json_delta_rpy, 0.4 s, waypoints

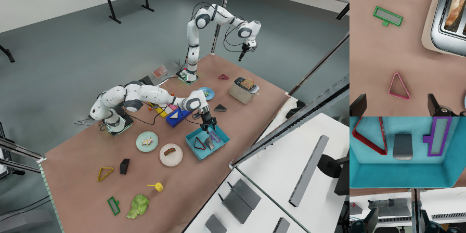R 703 -7 225, 69 -11 -71, 19 98 3, 61. L 386 845 321, 0 0 -100, 26 -97 0, 84. Camera 871 -572 1204, -40 38 -83, 68 73 0

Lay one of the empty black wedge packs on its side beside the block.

{"right": {"position": {"x": -0.1, "y": 0.3, "z": 0.1}, "rotation": {"roll": -0.1, "pitch": -0.1, "yaw": 0.0}}, "left": {"position": {"x": 43.5, "y": -134.2, "z": 73.6}, "rotation": {"roll": 0.0, "pitch": -0.1, "yaw": 9.0}}}
